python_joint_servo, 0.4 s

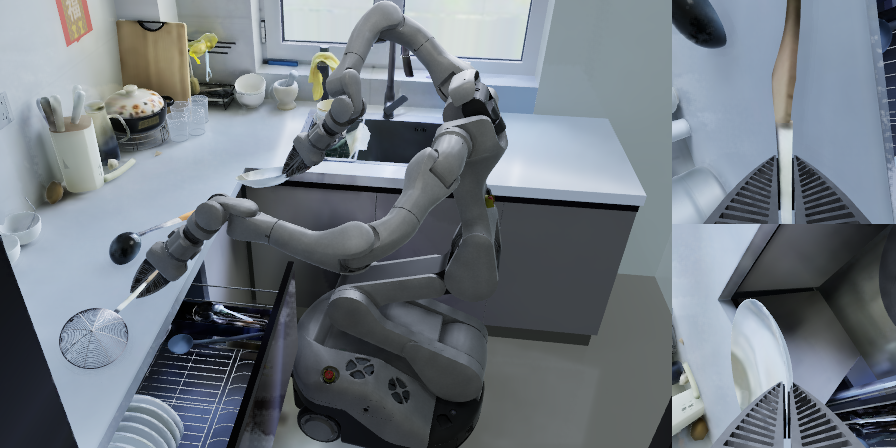R joints 59 -16 -115 -117 -30 48 65, 358 -19 136, 62 -11 -78, -68 43 -60, 3. L joints 28 65 34 -85 33 8 -59, 574 521 56, 65 18 -74, -76 12 -64, 13. Base. Camera -247 1573 1109, 22 -79 -56, -96 -27 0
right.servo_j([1.024, -0.277, -2.012, -2.049, -0.525, 0.844, 1.132])
right.gripper.move(0.003)
left.servo_j([0.491, 1.143, 0.598, -1.483, 0.575, 0.141, -1.030])
left.gripper.move(0.013)
base.move(0.000, 0.000, 0.000)

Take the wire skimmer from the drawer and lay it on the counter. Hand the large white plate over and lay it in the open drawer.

right.servo_j([1.026, 0.015, -2.030, -2.084, -0.592, 0.755, 1.119])
right.gripper.move(0.000)
left.servo_j([0.483, 1.122, 0.609, -1.456, 0.587, 0.134, -1.016])
left.gripper.move(0.000)
